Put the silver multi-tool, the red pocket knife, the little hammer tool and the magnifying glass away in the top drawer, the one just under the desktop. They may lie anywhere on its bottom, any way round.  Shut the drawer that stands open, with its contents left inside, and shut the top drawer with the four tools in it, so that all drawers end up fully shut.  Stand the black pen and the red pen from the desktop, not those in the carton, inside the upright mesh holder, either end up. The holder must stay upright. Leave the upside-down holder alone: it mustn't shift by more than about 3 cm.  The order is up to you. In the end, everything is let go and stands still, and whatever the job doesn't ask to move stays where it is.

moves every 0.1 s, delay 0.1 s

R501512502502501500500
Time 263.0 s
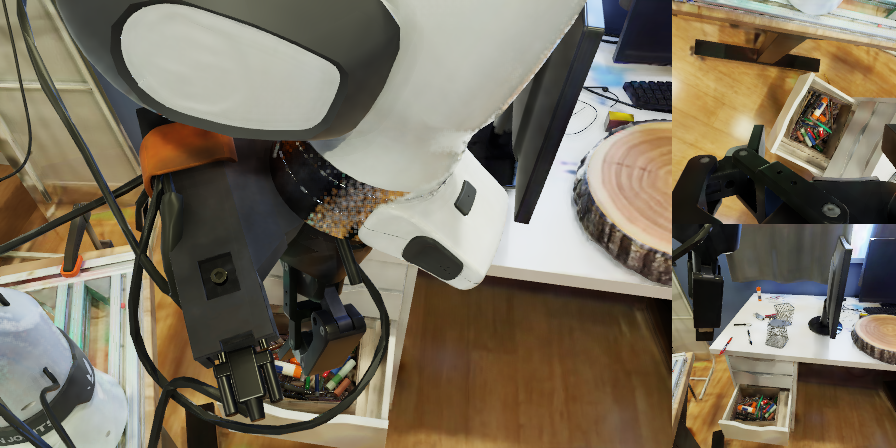C550 R488598310468594511467478592087e393507301

R502525504503502499500
R505543506506504499489
R506556509508506498489
R507571511511508498482
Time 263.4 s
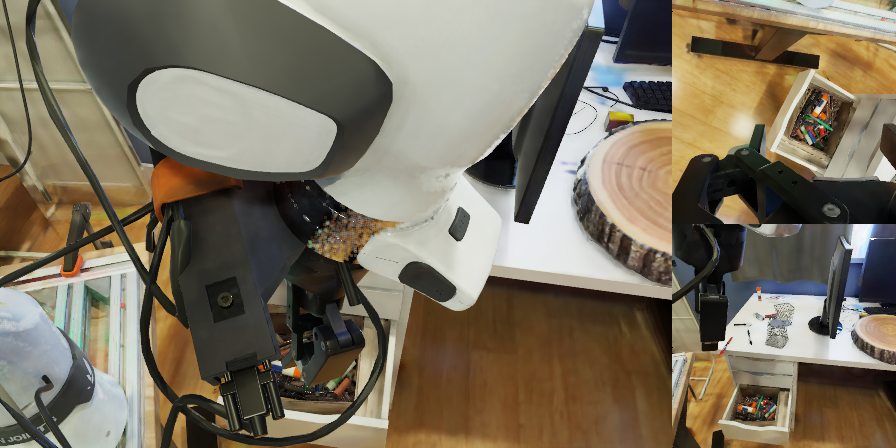C550 R488605311469594514469476592081e395506301

R507581512512509498491
R507588513513509498482
R508591513513509498490
R509592512513509499482
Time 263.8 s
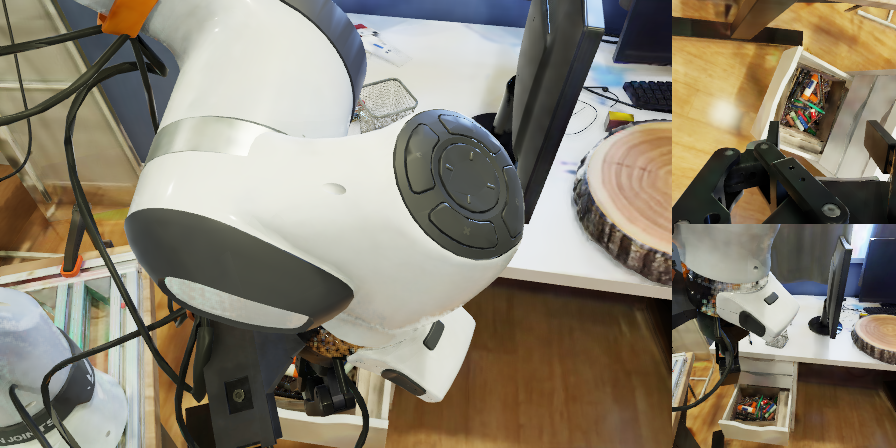C550 R490629314474592528476466591062e407504301

R510593510512509499491
R511594507510508499483
R512597503508508499491
R513600500507507499483
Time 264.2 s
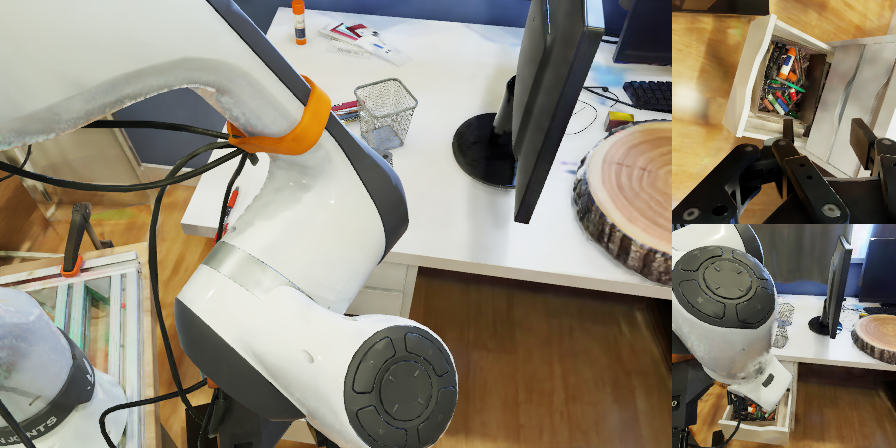C550 R492654321481587546485451586043e434503305

R516602498506506499491
R518605499507505499483
R517606503509505499491
R516605507511506499483
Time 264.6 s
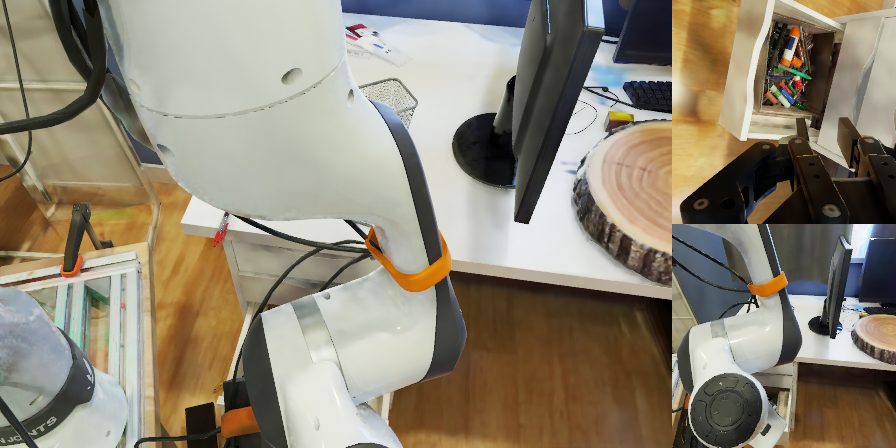C550 R494680323487583554491445583024e468517317

R517604508513508499491
R516603509512508498485
R516603510512507497489
R515603511510506497490
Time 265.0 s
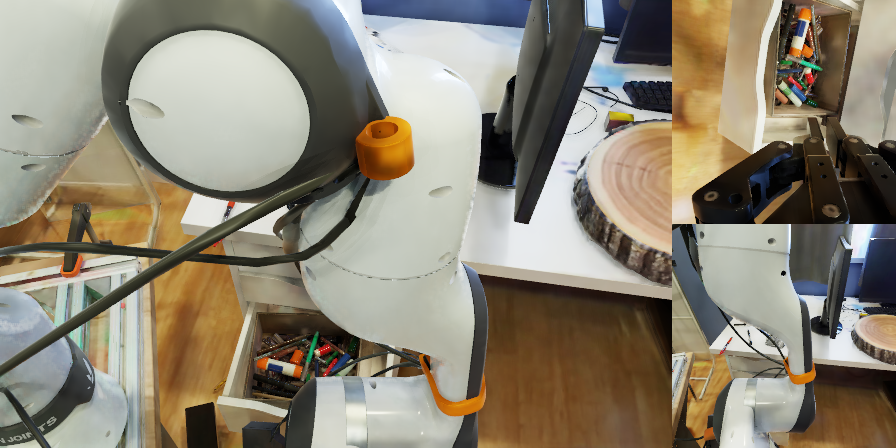C550 R496708325492577563497436577008e492544316

R514602512509505497495
R513602512507504498495
R512601512505503498500
R511594511504503498500
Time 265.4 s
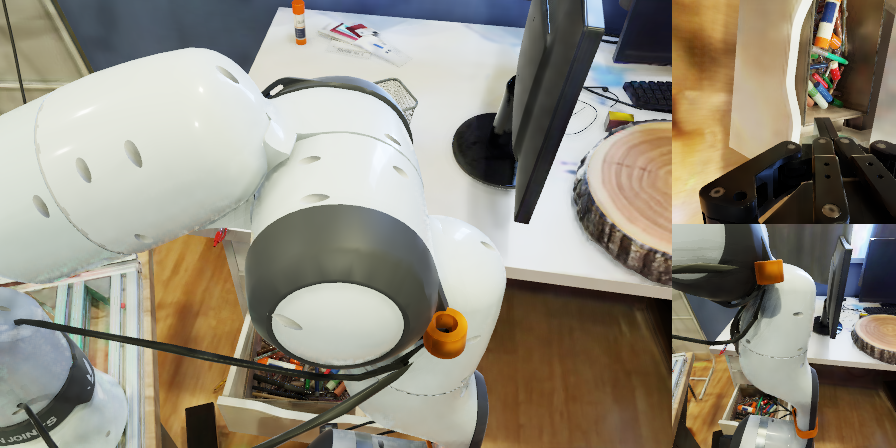C550 R498735328496572569499431572000e502572311

R511587511503502497500
R511570518502502497500
R513554525501502497500
R513535529
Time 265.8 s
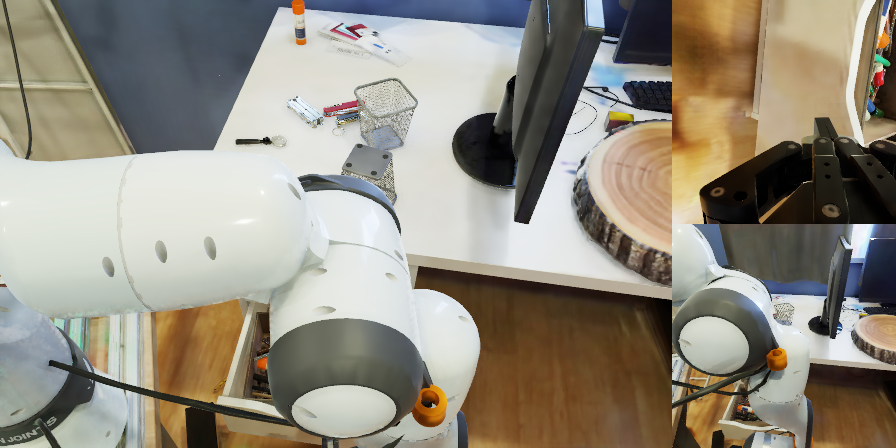C550 R499760333497570571500429570000e502596310

R513521529
R512512528
R511507529
R511505539498503500500
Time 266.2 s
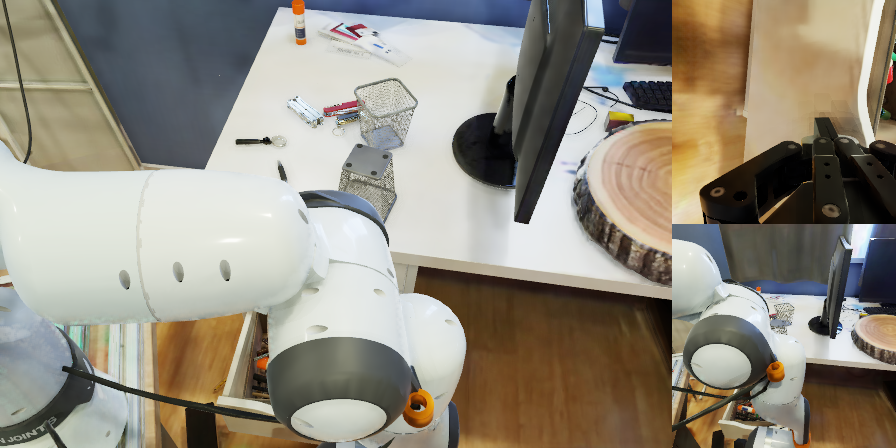C550 R501764341498570572498428570000e501602313

R511503553500505501500
R513502570502507501500
R514501581503508500500
R515501587504509500500
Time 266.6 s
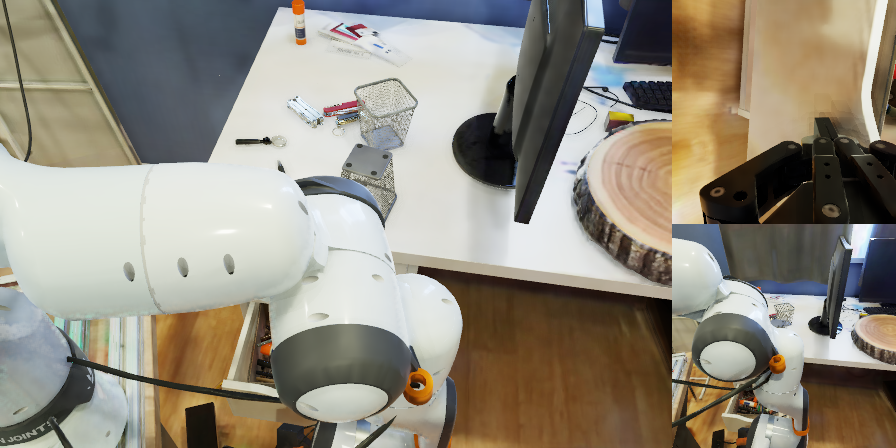C550 R504765354502571571502429570000e500602318

R515501587504509500500
R515501583504509500500
R514501577503509500500
R513502565502508500500
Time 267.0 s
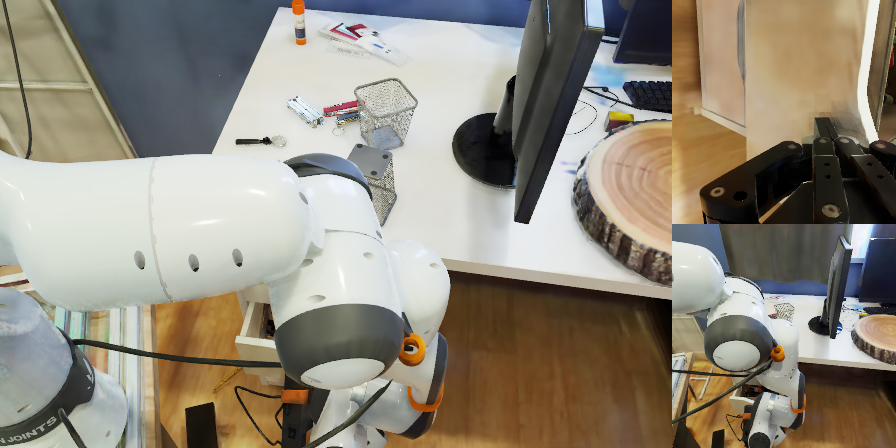C550 R507764376507568573506427568000e499604325

R511503554501506501500
R510505540500504501500e489509527
R509506530499503501500e490507525
R507506523498503501500
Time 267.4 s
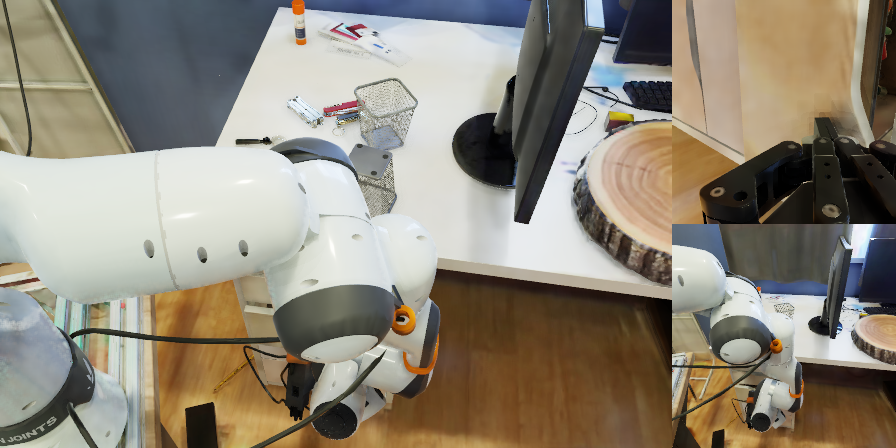C550 R510763392510566575509425565000e497606331

R507506520
R506505519
R506505519
R506504516e492505517
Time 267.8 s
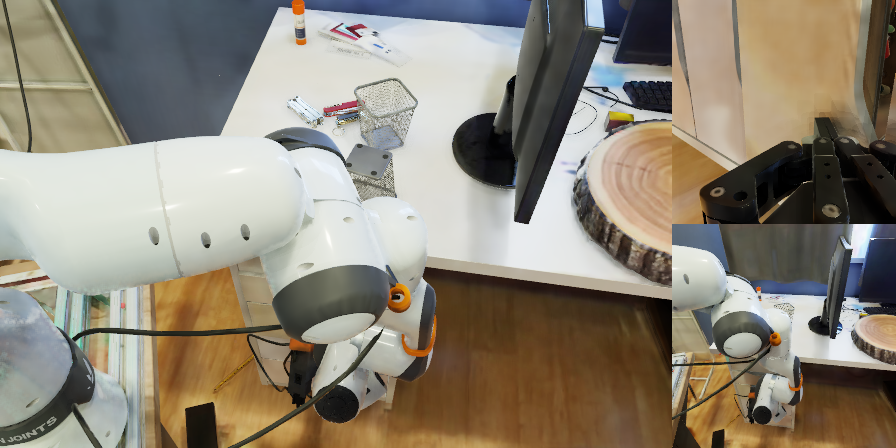C550 R511764397511567574510425566000e495606336

R505504513e493504515
R505502513
R504501513
R504500513
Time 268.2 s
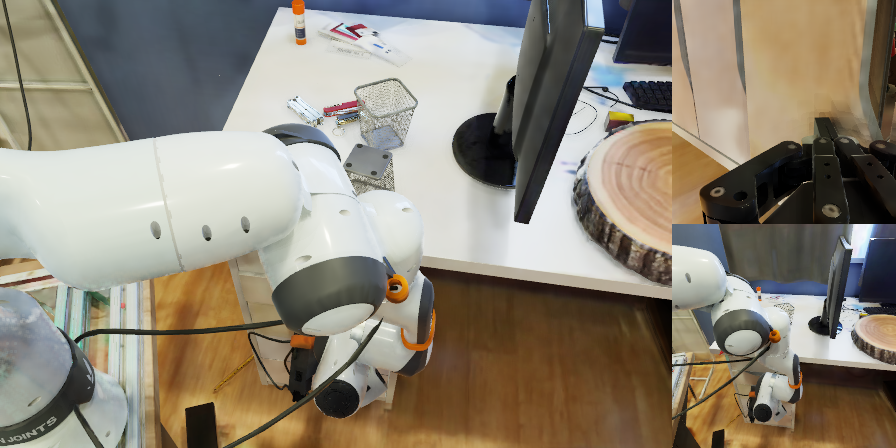C550 R511765397511568572511427567000e495607338

R504500513
R504500513
R504500513
R504500513
R504500513
R504500513
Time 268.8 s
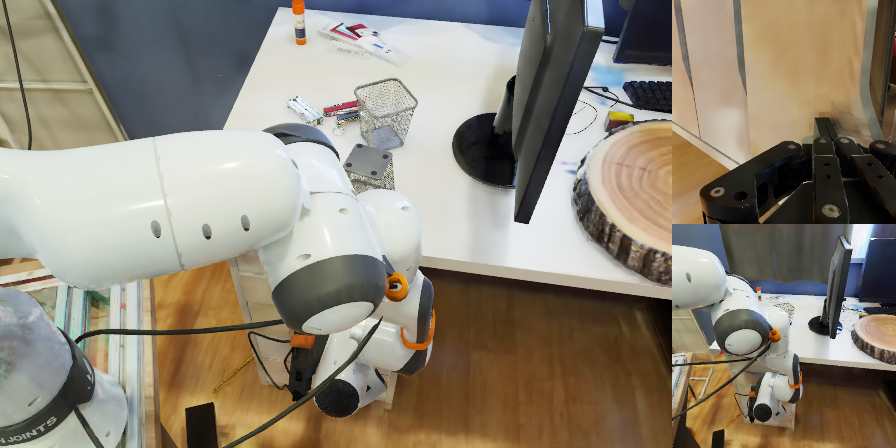C550 R511765397511568572511427567000e494607338

R504499513
R503498513
R503498513
R503497513
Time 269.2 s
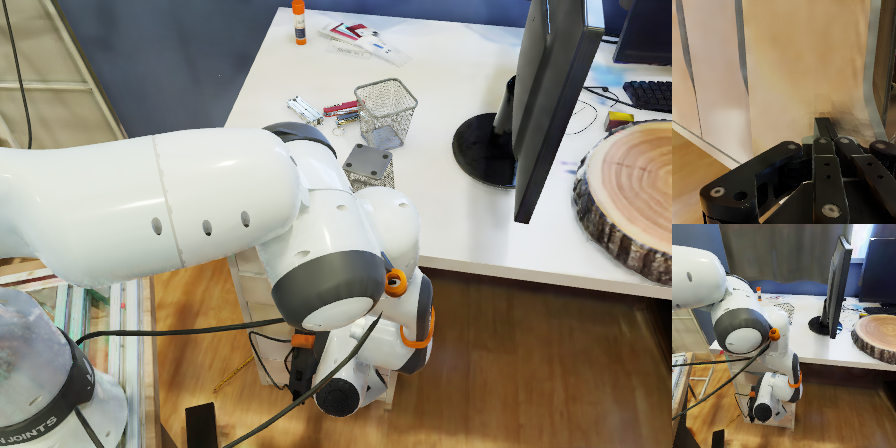C550 R511766397511569572512427568000e494607339

R502494505
R501491496
R499482482504500499500
R498472467505500499500
R497455464510500498500e520460474
R496441464513500498500e522452467
R494435474515499498500
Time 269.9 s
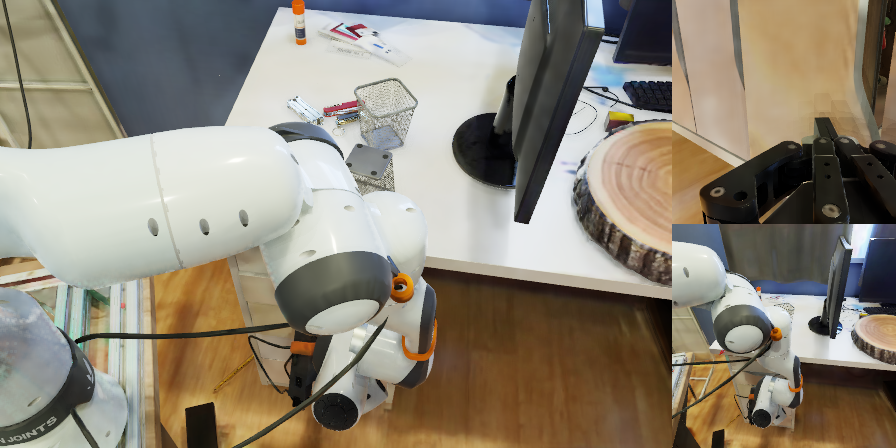C550 R512761394513563576511423562000e496604336

R492434484515498498500
R492447496511498499500
R491460505507498499500
R491473510503498499500
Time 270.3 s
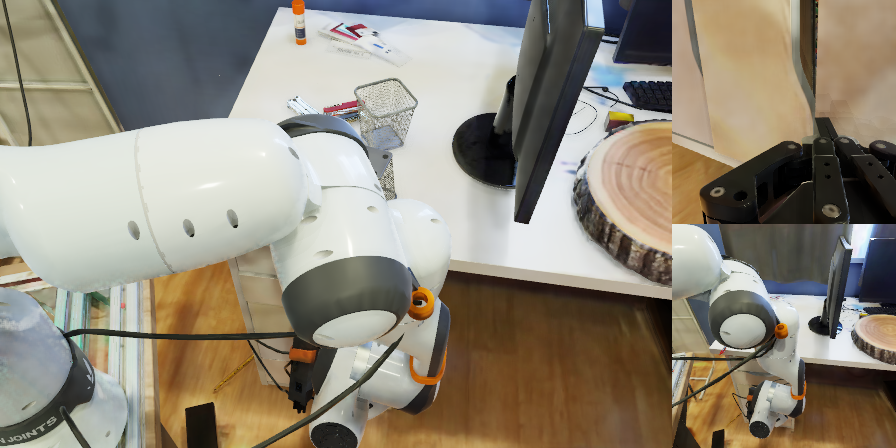C550 R514747392515552584510414551000e500596330

R491481513
R492487511
R494490509
R496492510
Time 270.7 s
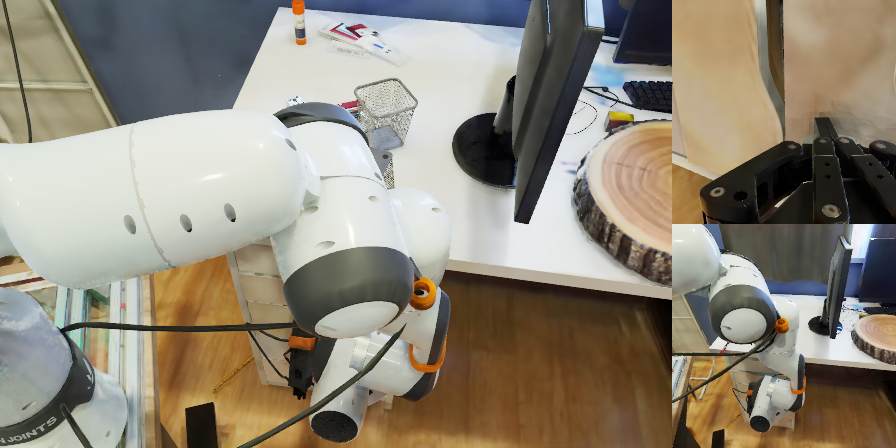C550 R513744397514549586509413548000e500594331

R498492513
R498493510
R499492510
R499492510
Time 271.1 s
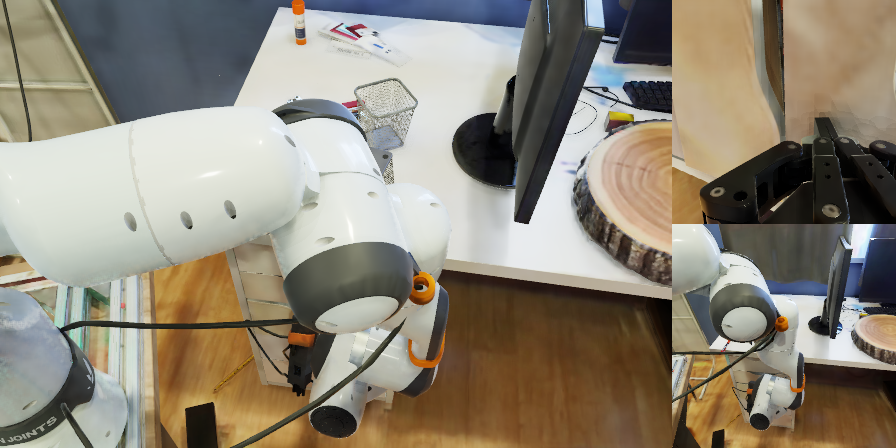C550 R513744398514550586509413549000e500594331

R499492510
R499492510
R499492510
R499492510
R499492510
R499492510
R499492510
R499492510
R499492510
R499492510
R495489500500499499514
R492485490500499499506
R483475475502498499519
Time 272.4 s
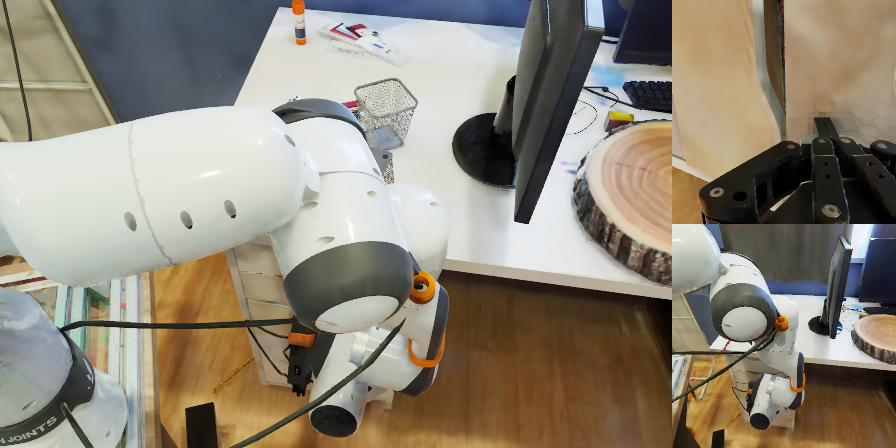C550 R512744398514550585509414549006e500593331

R476464461504498499511
R467446458510495499540
R462432459516493498531
R459423468520492498540
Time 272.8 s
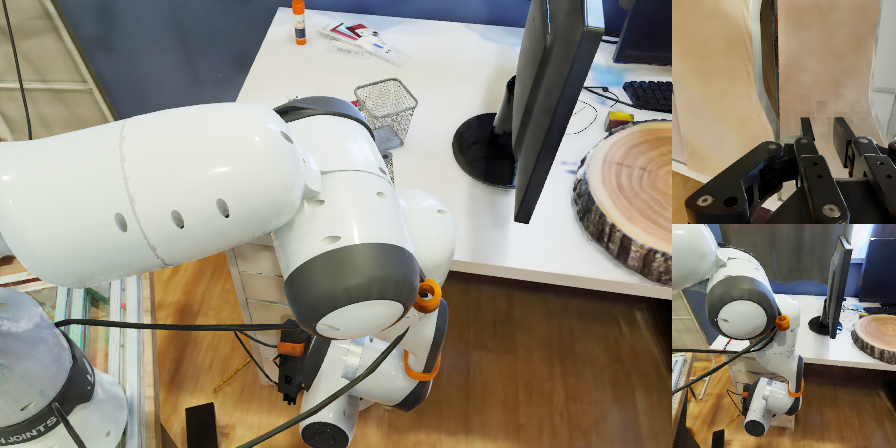C550 R506738393511545589507411544024e501590327

R458421476522492498540
R463432491520493499540
R469444502517493499540
R479466517511495498534
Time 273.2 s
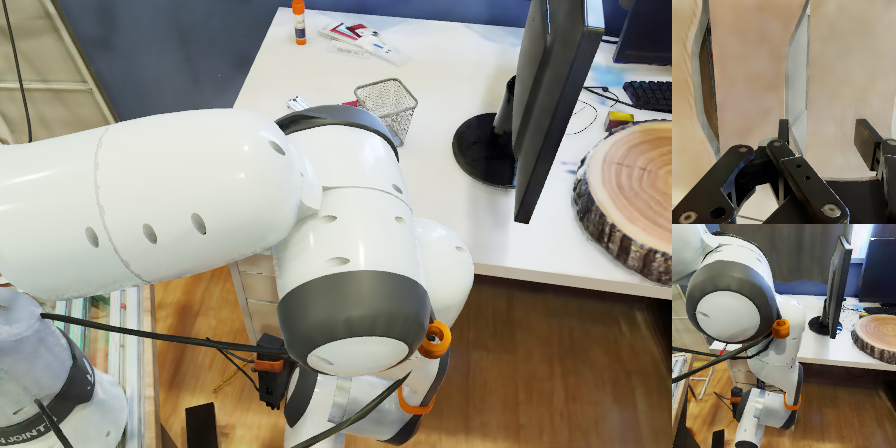C550 R496719390505523597503403523062e503584318

R487484527506496498525
R492494528503497498517
R495501525502498499508
R498505514
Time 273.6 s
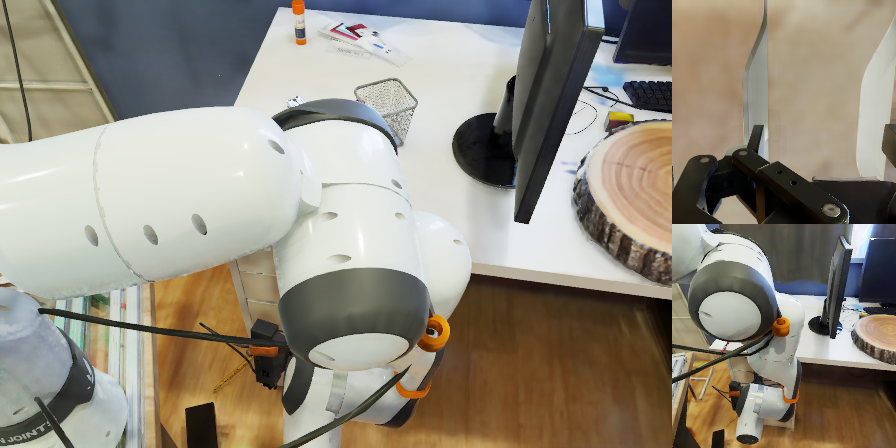C550 R494715398501517599501401517087e502584319

R499506504
R500506497
R501504494
R501503494
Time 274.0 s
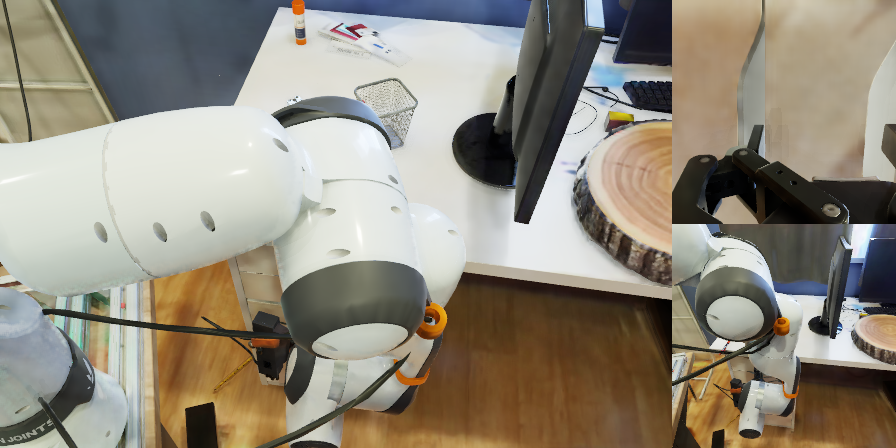C550 R494716401500516599500401516087e502586322

R500502494
R500502494
R500501494
R500501494
R500501494
R500501494
R500501494
R500501494
R500500495
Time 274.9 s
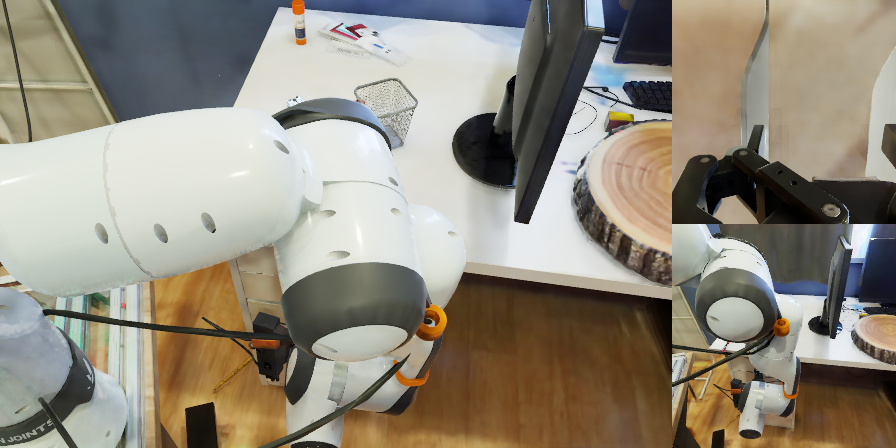C550 R494716401501516599500401516087e502586322

R499499496
R498498498
R498498500
R498498501
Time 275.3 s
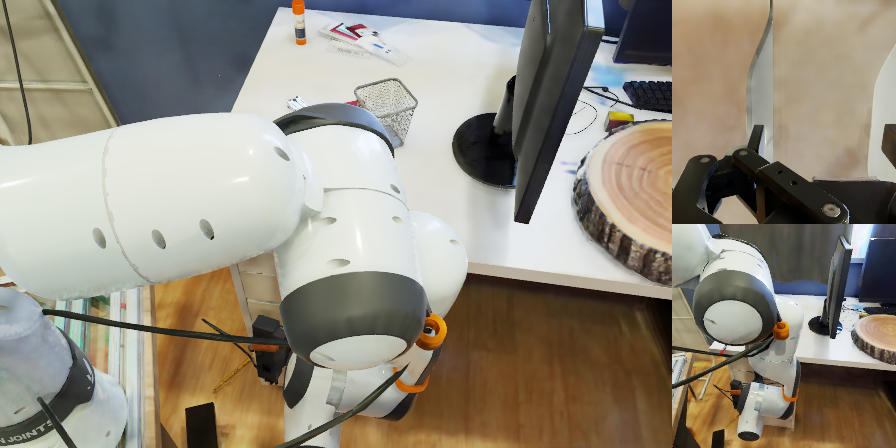C550 R494717400502517599502401517087e502587320

R498498501
R499498501
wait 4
R500501505
R499503510
R499506514
R500508517
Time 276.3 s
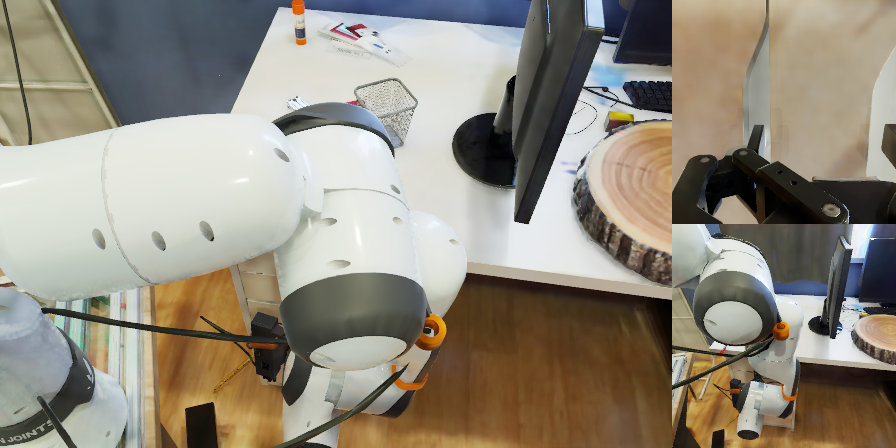C550 R493716401502517599502401517087e502587320

R501510518
R502512519
R502512518
R502512518
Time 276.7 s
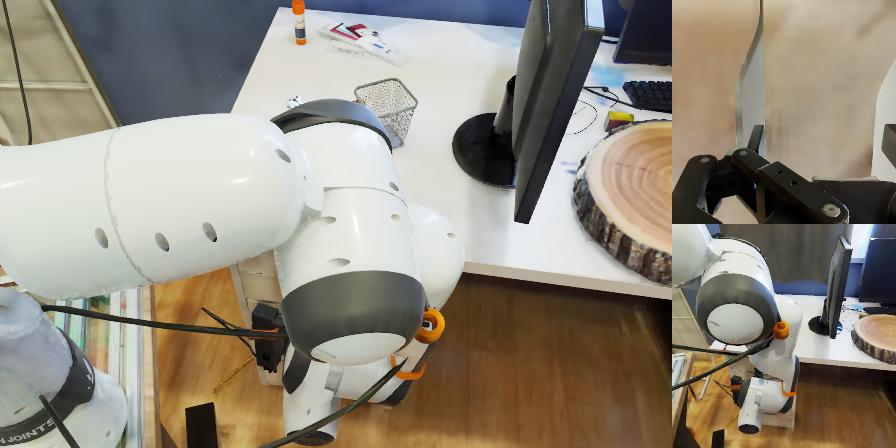C550 R493716405502517599502401517087e502587322

R502511513
R502510508
R502509505499500499483
R503508503499500499483
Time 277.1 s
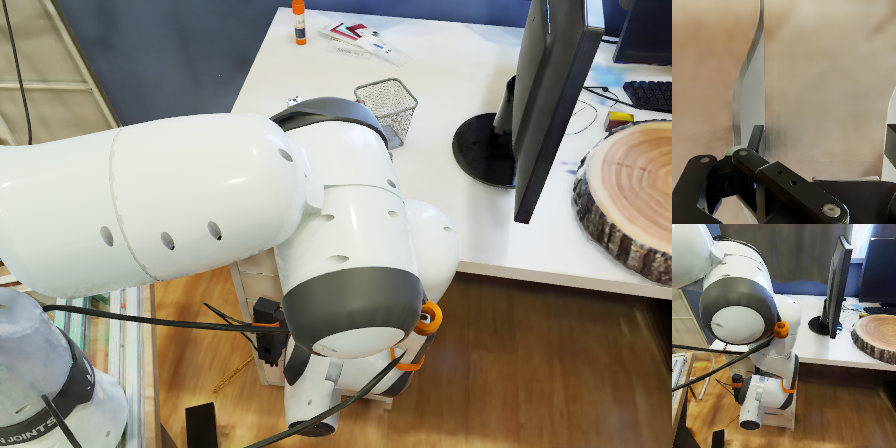C550 R494717408501517599501401517086e502588323

R502507503500500499485
R501506503500500499490
R501506503500500499490
R501506503500500499490
R501506503
R501506503
R501506503
R501506503
R501506503
R501506503
R501506503
R501506503
R501506503
R501506503
R501506503
R501506503
R501506503
R501506503
R501506503
R501506503
R501506503
R500506493
R499506483
R496505461
R493505438
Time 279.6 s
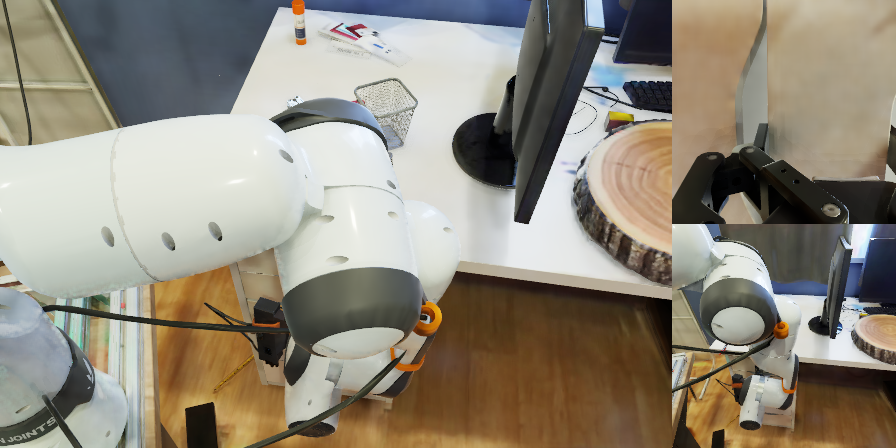C550 R494718408502517599501401517081e502588323

R491504417
R489504403
R489504397
R489503398
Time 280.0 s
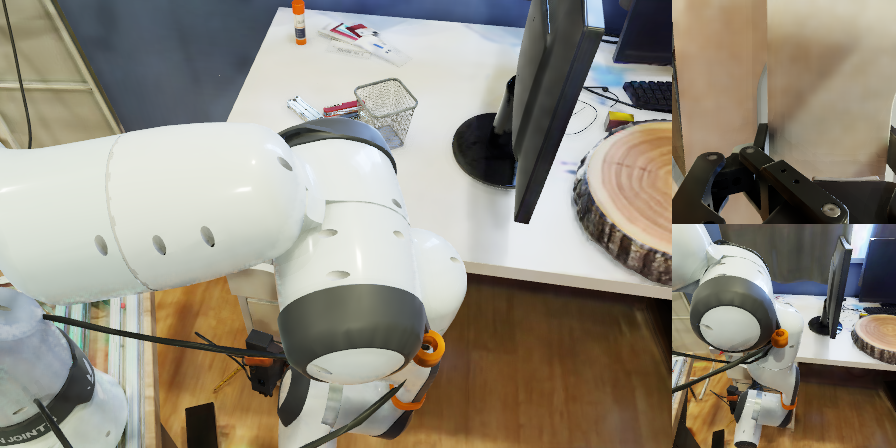C550 R490718388501515599501401515081e502588315

R489503403
R490502408
R492502421
R493502431
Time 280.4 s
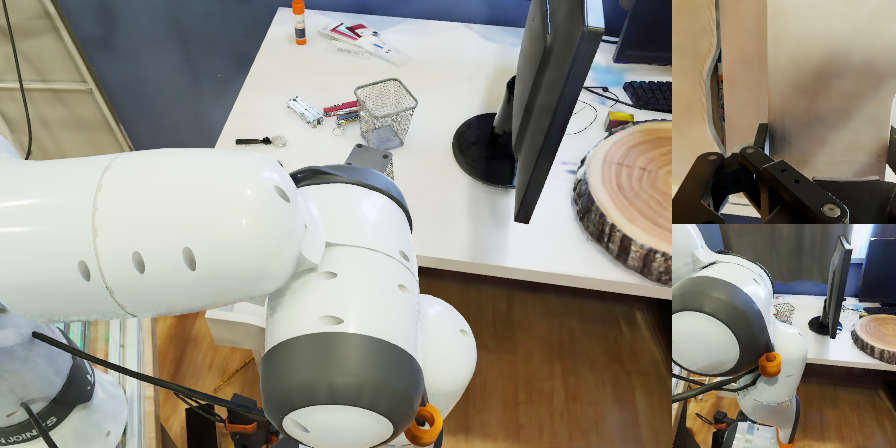C550 R487718365501515599501401515081e502588305

R495502444
R496502454
R498502468499500499514
R499502478499500499507
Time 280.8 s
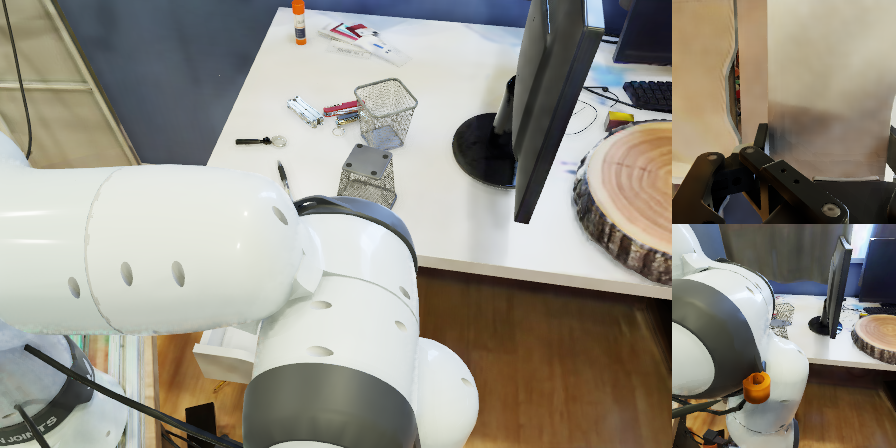C550 R484718351502516599501401516081e502589299

R500502484499500499507
R499500489
R498499493
R498499493
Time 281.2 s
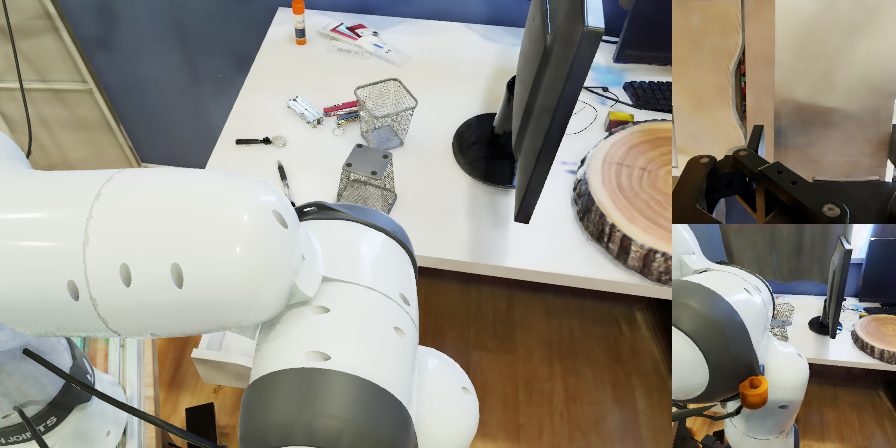C550 R485718349502517598500402517087e502589298

R498499493
R498499493
R498499493
R498499493
R498499493
R498499494
R498499497
hold
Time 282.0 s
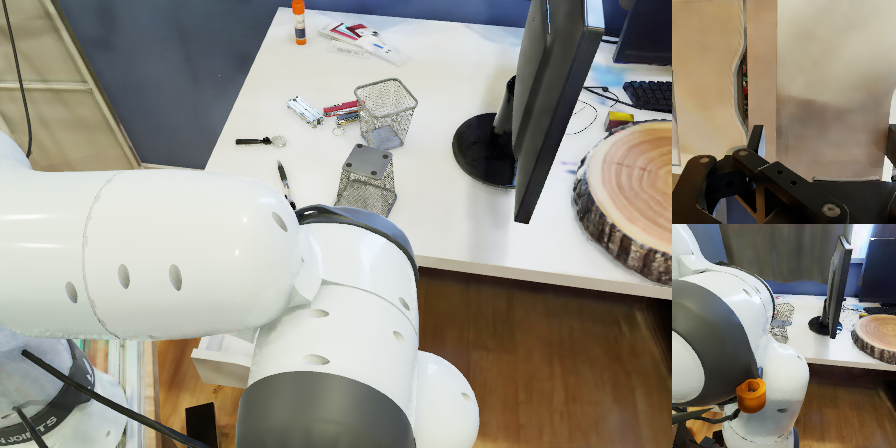C550 R484718346502518598500402518088e501589297

R499499503
R499499504
R499499504
R499499504
R499499504
R500499504
R500499504
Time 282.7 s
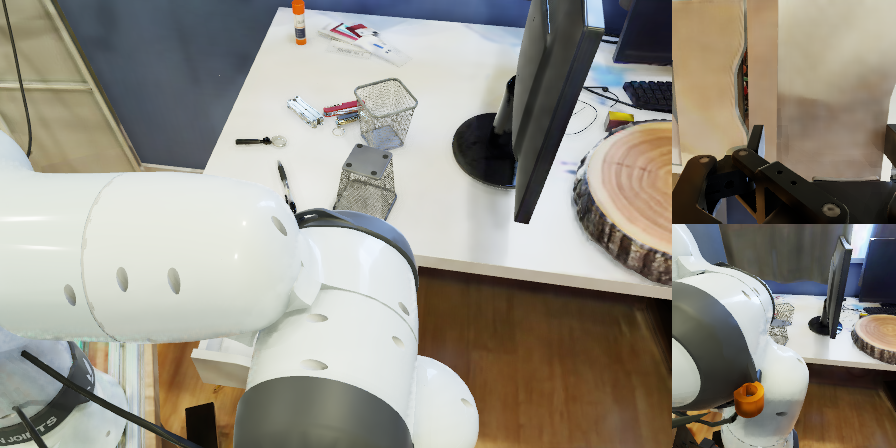C550 R484718346502517598500402517087e501589297

R500499502
R501499501
hold
hold
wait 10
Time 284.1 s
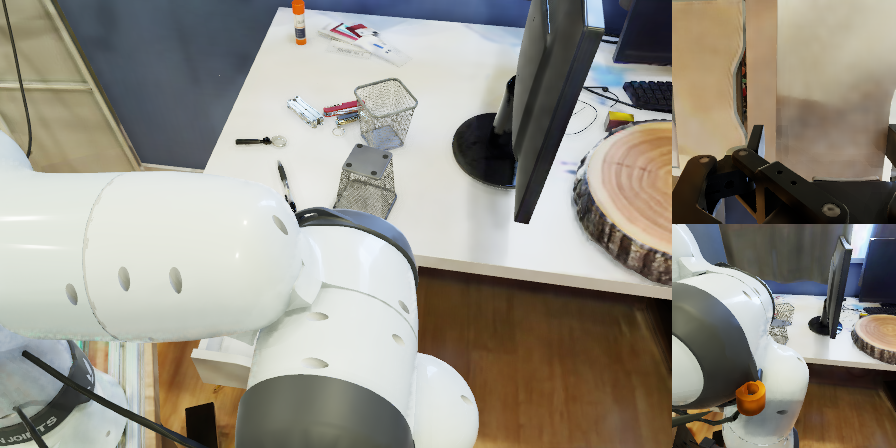C550 R484718347502517599500401517087e501589297

hold
R501498497495499500500
R501497494491498500500
R500495487482497500500
R500494481474495499500
R500489479471495499500
R500484479471495499500
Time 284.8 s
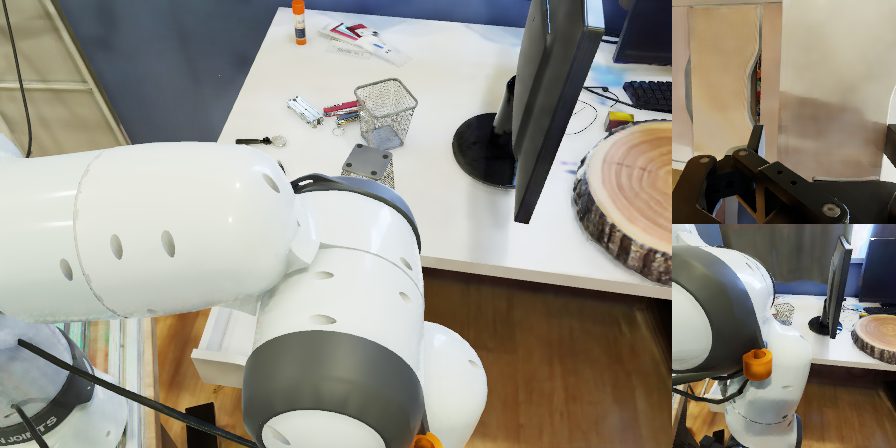C550 R484718345498529596499404529088e502581302

R500466483471495498500
R499450487472494498500
R499436491473494498500
R499427493474494497500
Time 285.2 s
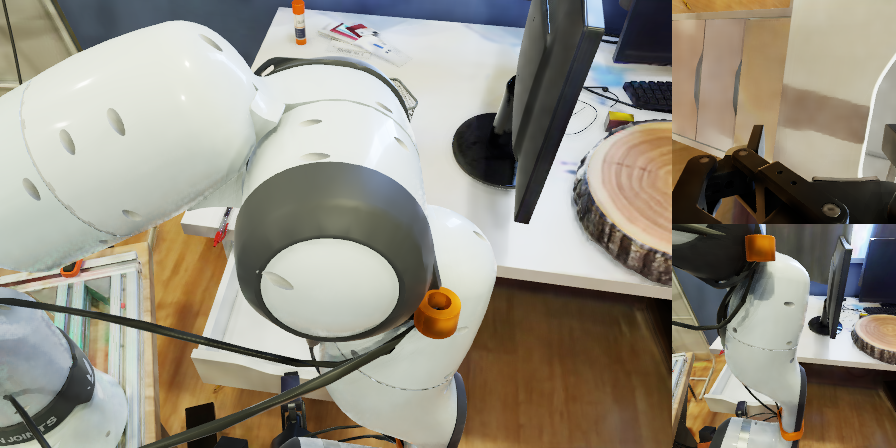C550 R485711339490556582493417556087e498558316

R498431497480497497500
R496437499485500498500
R489449514486502500492
R485459528485502501492
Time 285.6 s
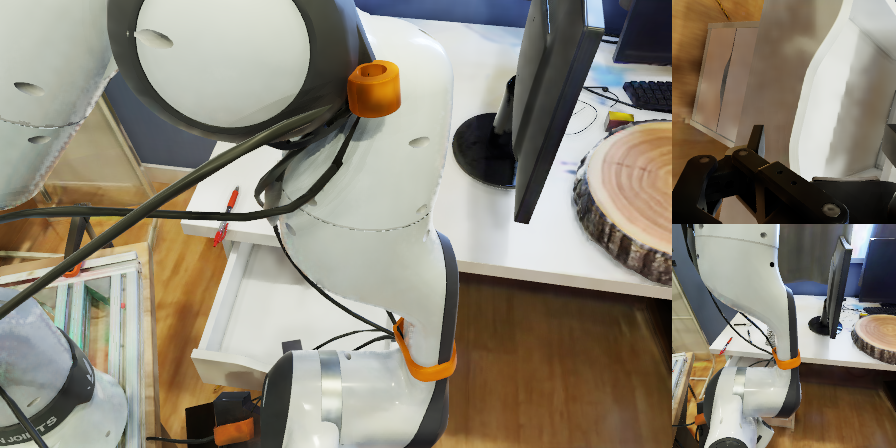C550 R486696340487569571488428568087e487537325

R480466550481502501483
R476469569477502502490
R473470579474501502482
R473470582473501502490
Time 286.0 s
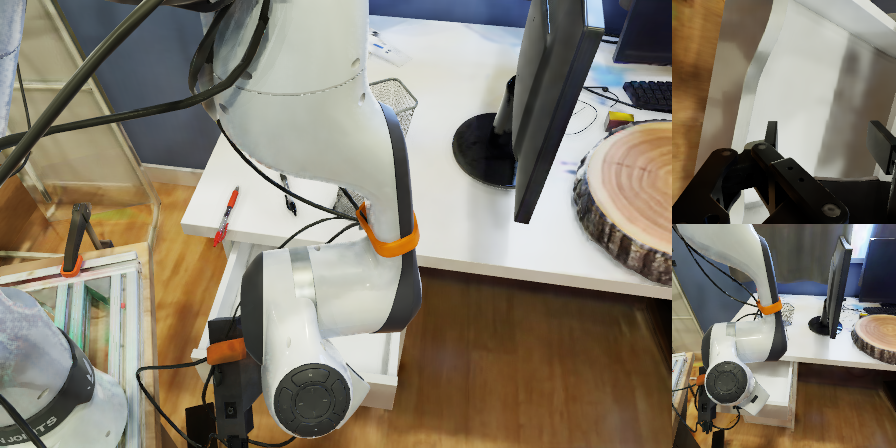C550 R482688359485582555491443582068e469522336

R476471580474502500483
R482474574477504499492
R491481551484504498493
R496486546486504497494
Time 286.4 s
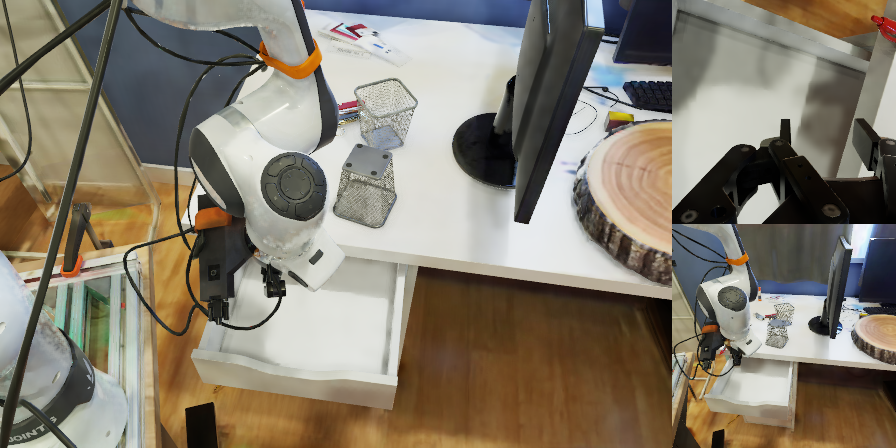C550 R474681383481592536490462592051e453516345

R501491530490504498494
R501491535490504498495
R499492533492504497500
R495490544491504496500
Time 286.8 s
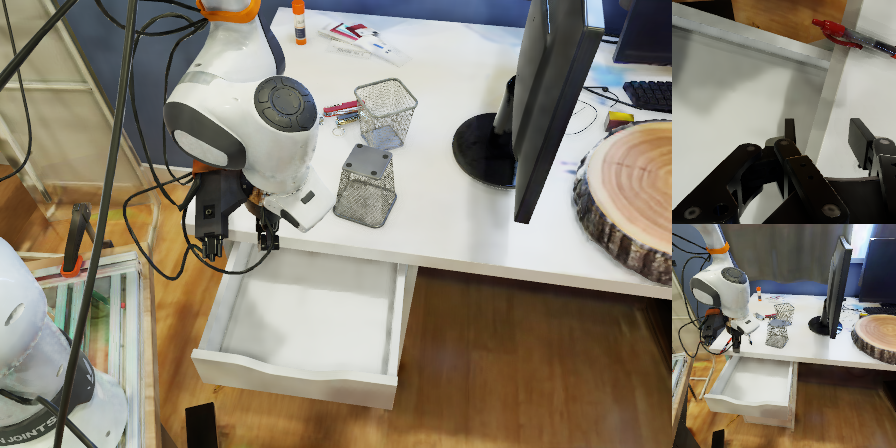C550 R472678395482595526492473596044e447515349

R495492538492504496500
R494490548491504496500
R497493537493503497500
R494491550492504496495
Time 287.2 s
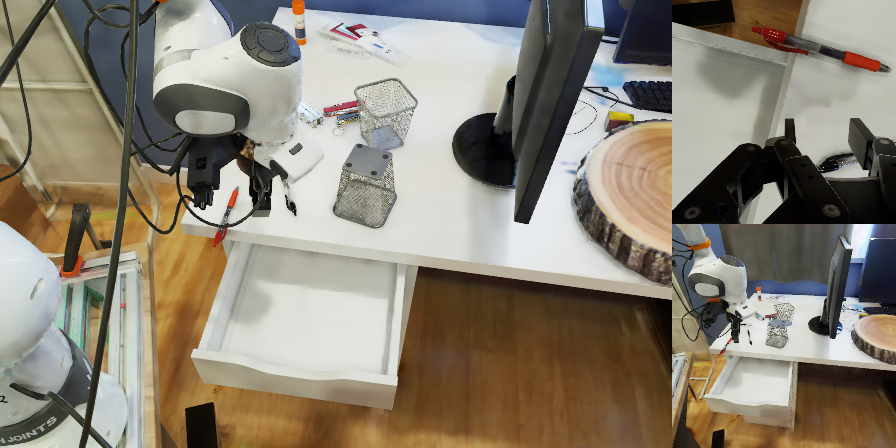C550 R469674408485597518492481598044e441515353

R490491562491504496495
R488490576490505495495
R486491585491505494500
R487495584491505493500
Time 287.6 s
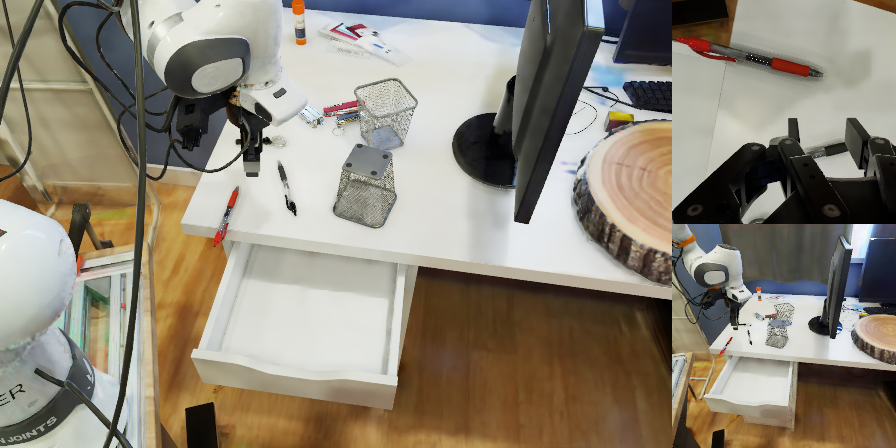C550 R465669427490599511494488599040e434517358

R491500580491505492500
R496510569491504493500e483539543
R499517560492504493500e488542542
R505530541494503495500
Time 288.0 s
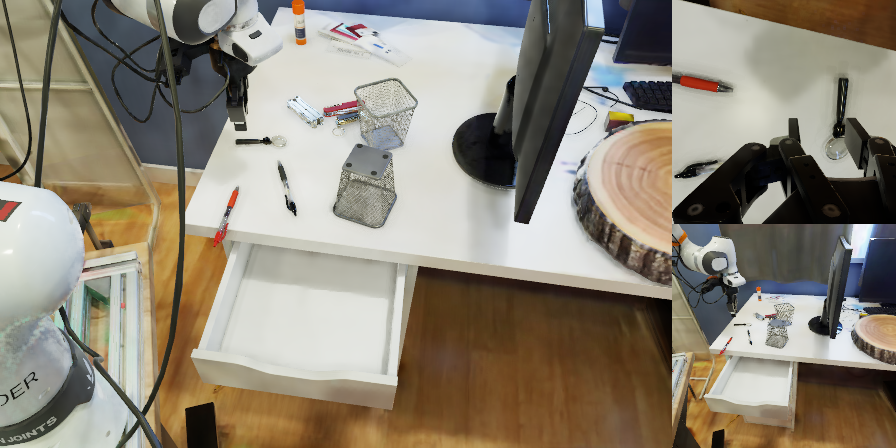C550 R459666453497600504497496600039e426525368

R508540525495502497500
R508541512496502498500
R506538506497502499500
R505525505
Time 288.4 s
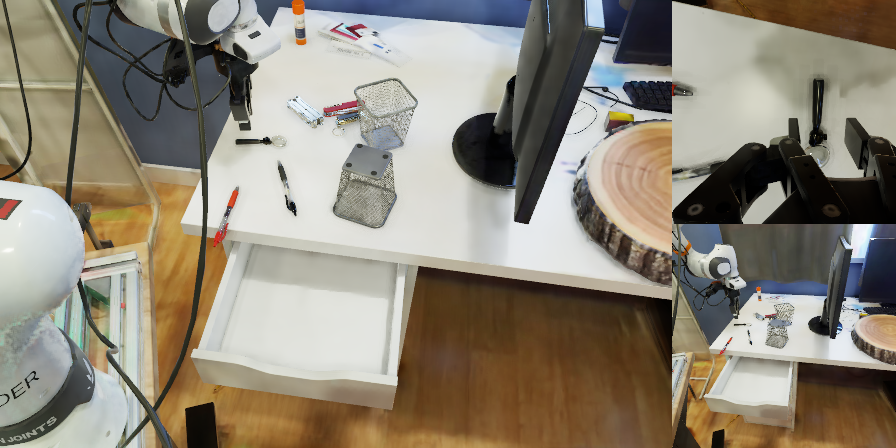C550 R460676457500600500497500600039e425533376

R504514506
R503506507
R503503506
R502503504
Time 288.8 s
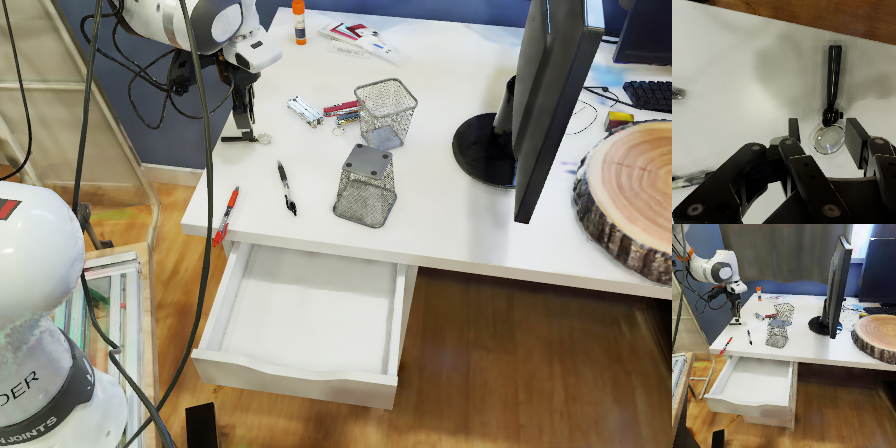C550 R461679458500600499498501600039e425536378

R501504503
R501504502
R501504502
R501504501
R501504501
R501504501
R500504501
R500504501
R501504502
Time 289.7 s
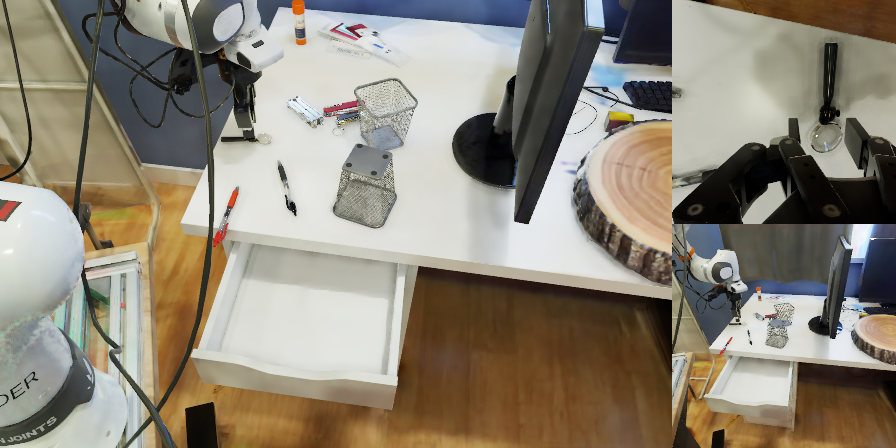C550 R461679459500600500498500600039e426536378

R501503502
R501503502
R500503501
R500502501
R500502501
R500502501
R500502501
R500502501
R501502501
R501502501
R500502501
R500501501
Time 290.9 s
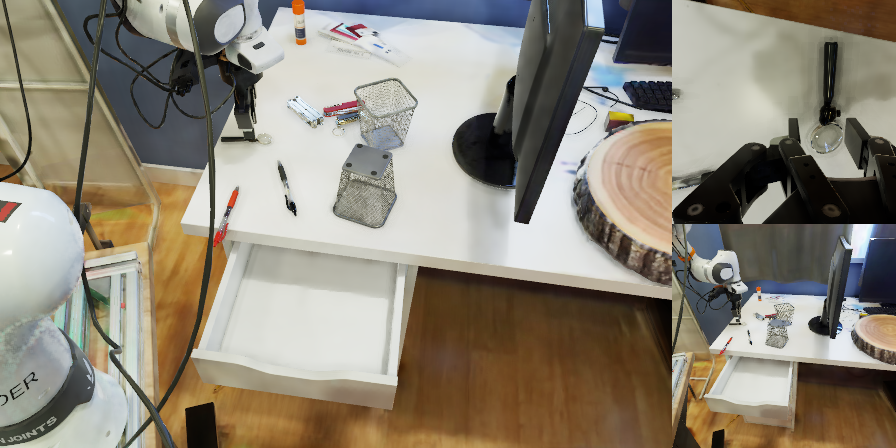C550 R461680459500600500499500600039e426537379

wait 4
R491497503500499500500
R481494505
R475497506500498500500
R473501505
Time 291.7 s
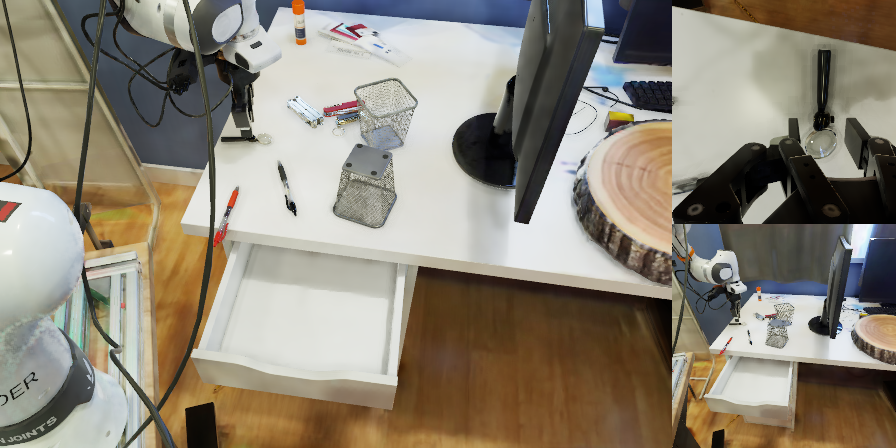C550 R459679460499600501499499600039e425537379

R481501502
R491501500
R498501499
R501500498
